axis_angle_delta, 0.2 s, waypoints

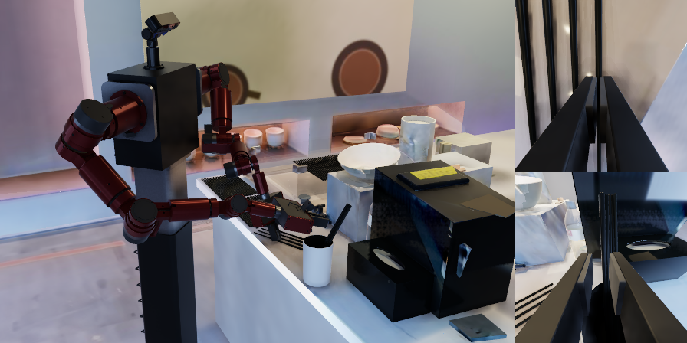R 647 -164 193, 77 55 -31, 58 -82 -1, 16. L 440 22 16, 33 -10 -94, -31 -95 0, 3. Camera 990 -1675 915, -32 88 -34, 94 34 0

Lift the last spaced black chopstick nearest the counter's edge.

right position: -1.4 -0.7 0.5; rotation: 0.97 0.18 -0.14 0.5; gripper: 1.5
left position: 0.2 0.1 1.5; rotation: -0.60 0.69 0.39 0.1; gripper: 0.0
